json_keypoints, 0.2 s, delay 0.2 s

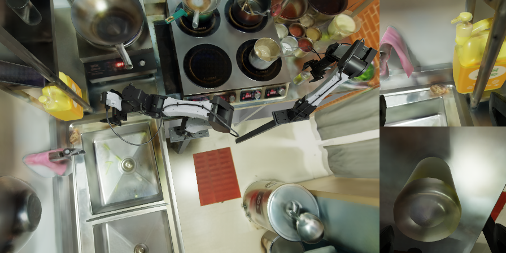R 250 -523 306, -2 2 -100, -97 -24 1, 86. L 103 661 586, 9 94 -31, 99 -11 -2, 91. Camera -201 440 1415, 21 -14 -97, -18 -98 10
{"right": {"points": [252.1, -526.4, 425.7, 301.2, -510.8, 305.0, 198.1, -535.9, 306.5]}, "left": {"points": [92.1, 547.3, 623.9, 158.6, 654.8, 585.0, 47.9, 666.5, 587.6]}}

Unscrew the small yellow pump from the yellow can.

{"right": {"points": [232.0, -528.6, 549.7, 285.9, -515.9, 430.0, 179.1, -540.9, 429.5]}, "left": {"points": [92.3, 547.7, 637.8, 156.2, 659.3, 606.5, 44.9, 667.5, 607.5]}}
